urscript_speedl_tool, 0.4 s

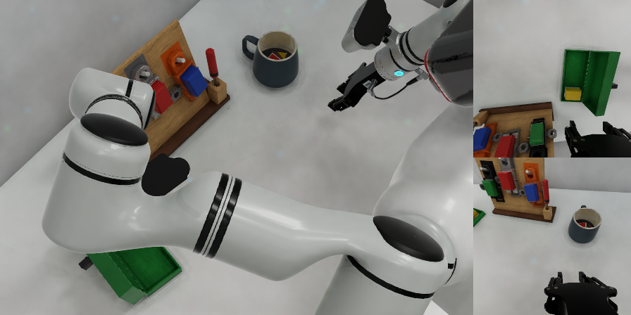R 188 983 688, -42 89 19, 46 3 89, 35. L -211 919 473, -27 94 22, -73 -5 -68, 58. Camera 1079, 0 87 50, 100 0 0

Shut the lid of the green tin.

speedl(in_tool([0.000, 0.000, 0.000, 0.00, 0.00, 0.00]), a=5) # right
rq_move(105) # right
speedl(in_tool([0.057, 0.102, 0.016, 0.04, 0.06, 0.02]), a=5) # left
rq_move(18) # left
